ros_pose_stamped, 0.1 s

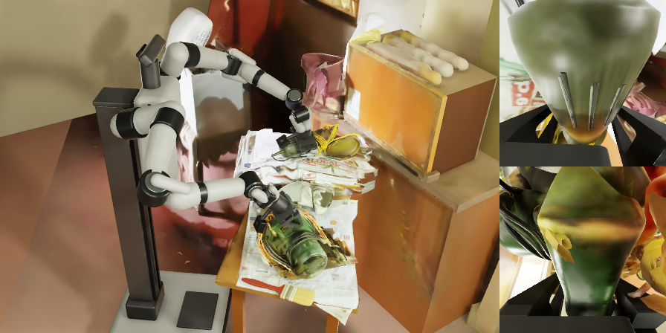R 481 -204 167, 60 27 -76, -40 92 1, 48. L 489 299 139, 3 51 -86, -47 76 44, 73. Camera 479 -1534 1276, -9 82 -56, 99 11 0
right_pose: {position: {x: 0.4813, y: -0.2041, z: 0.1666}, orientation: {x: -0.191, y: 0.917, z: 0.074, w: 0.342}}
right_gripper: {position: 0.0483}
left_pose: {position: {x: 0.4886, y: 0.2993, z: 0.1389}, orientation: {x: -0.230, y: 0.936, z: 0.254, w: 0.076}}
left_gripper: {position: 0.0735}

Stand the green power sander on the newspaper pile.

right_pose: {position: {x: 0.4814, y: -0.2043, z: 0.1667}, orientation: {x: -0.191, y: 0.917, z: 0.074, w: 0.342}}
right_gripper: {position: 0.0482}
left_pose: {position: {x: 0.4934, y: 0.3003, z: 0.1573}, orientation: {x: -0.227, y: 0.936, z: 0.258, w: 0.079}}
left_gripper: {position: 0.0329}
